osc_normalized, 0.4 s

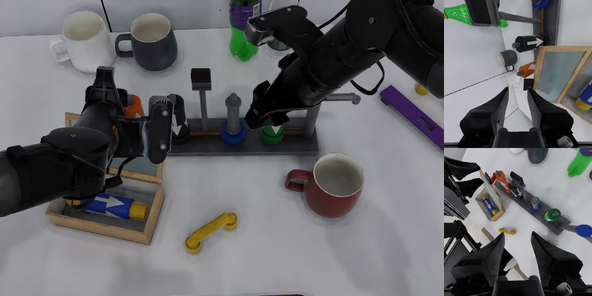R 327 -59 221, 11 47 -88, 65 -70 -29, 49. L 362 166 178, 77 9 -63, -63 12 -77, 34. Camera -23 -13 719, 50 3 -86, 2 -100 -2

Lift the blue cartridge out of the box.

[0.000, 0.000, 0.000, 0.000, 0.000, 0.000, -0.01, -0.147, 0.052, -0.110, 0.005, 0.293, -0.011, 0.14]
